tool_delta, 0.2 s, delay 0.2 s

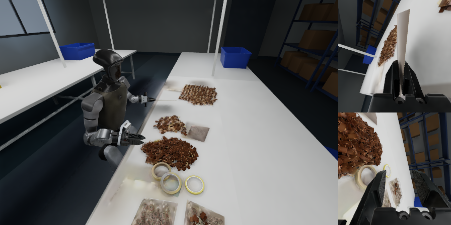R -127 486 497, 96 26 12, 29 -90 -32, 43. L -122 570 1057, 95 17 28, -1 87 -50, 2. Camera 669, 0 55 84, 100 0 0

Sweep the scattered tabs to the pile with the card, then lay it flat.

R500500500500500500501 L426542463516506551498
